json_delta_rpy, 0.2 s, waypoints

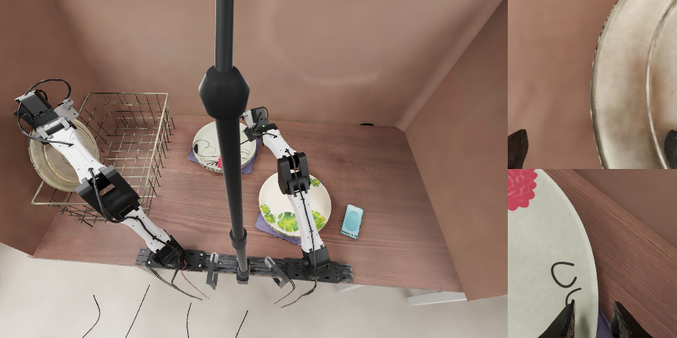R 619 23 75, 64 30 -70, 58 -79 20, 21. L 322 707 360, 38 82 -43, -20 -38 -90, 88. Camera -180 -30 964, 54 2 -84, 8 -100 2

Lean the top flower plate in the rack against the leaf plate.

{"right": {"position": {"x": 0.0, "y": 0.0, "z": 0.1}, "rotation": {"roll": 0.0, "pitch": -0.1, "yaw": 0.0}}, "left": {"position": {"x": 7.6, "y": 0.1, "z": -13.0}, "rotation": {"roll": -1.5, "pitch": 0.1, "yaw": -1.5}, "grip": 0.92}}
